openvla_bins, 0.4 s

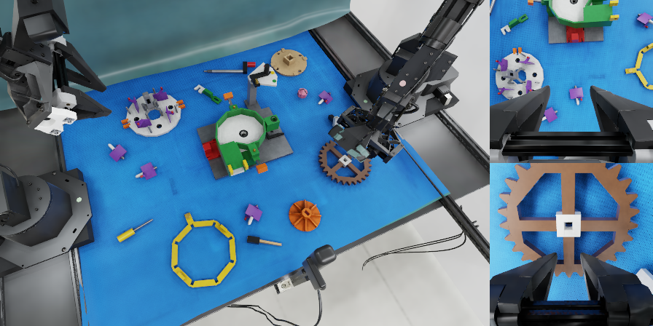R 288 -34 714, -3 46 89, -64 -69 34, 25. L -229 -103 439, 49 14 86, 34 88 -34, 42. Camera 646, 2 -46 -89

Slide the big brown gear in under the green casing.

128 130 132 128 128 128 96 128 128 128 128 128 128 168
